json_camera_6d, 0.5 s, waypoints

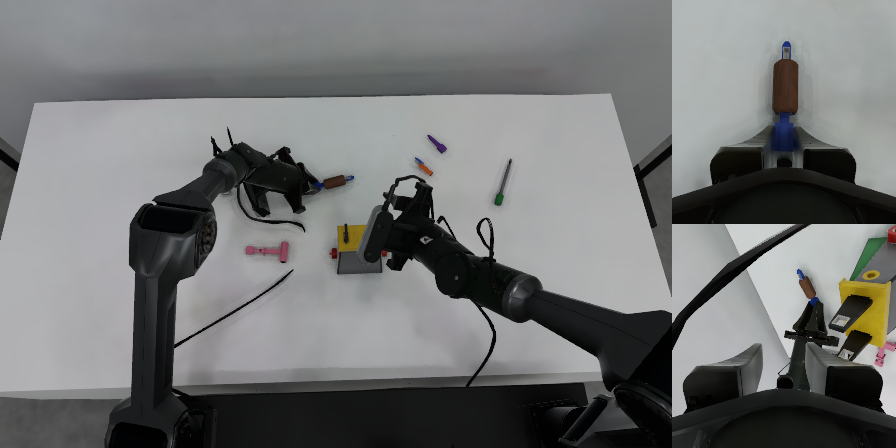R 85 -25 806, -38 -43 82, -29 90 34, 35. L -53 -82 1047, 57 12 82, 26 91 -32, 15. Camera 954, -2 -38 -93
{"right": {"position": [0.085, -0.025, 0.806], "rotation": [0.880, 0.108, 0.463, -0.289, 0.896, 0.339], "gripper": 0.035}, "left": {"position": [-0.053, -0.082, 1.047], "rotation": [0.783, -0.387, -0.486, 0.256, 0.914, -0.315], "gripper": 0.015}}

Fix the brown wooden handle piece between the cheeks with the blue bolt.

{"right": {"position": [0.100, -0.064, 0.819], "rotation": [0.891, 0.173, 0.420, -0.355, 0.841, 0.409], "gripper": 0.036}, "left": {"position": [-0.052, -0.091, 1.016], "rotation": [0.783, -0.387, -0.486, 0.256, 0.914, -0.315], "gripper": 0.000}}
